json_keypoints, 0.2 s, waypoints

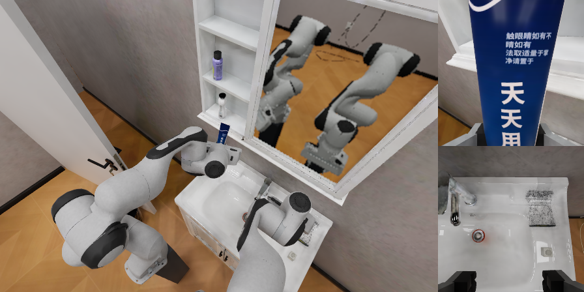R 466 -215 292, 18 0 -98, 0 -100 0, 54. L 521 199 412, 68 45 -58, 48 -87 -12, 28. Camera 49 -179 1224, 46 38 -81, 63 -77 0
{"right": {"points": [444.0, -215.6, 410.4, 465.7, -178.2, 292.6, 465.5, -252.3, 292.3]}, "left": {"points": [439.7, 144.4, 480.9, 532.8, 177.6, 408.8, 509.8, 219.7, 414.6]}}

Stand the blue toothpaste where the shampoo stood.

{"right": {"points": [444.8, -215.7, 409.7, 466.5, -177.9, 291.8, 466.3, -252.9, 291.6]}, "left": {"points": [438.6, 154.6, 415.0, 525.9, 206.6, 349.1, 506.8, 234.3, 354.4]}}
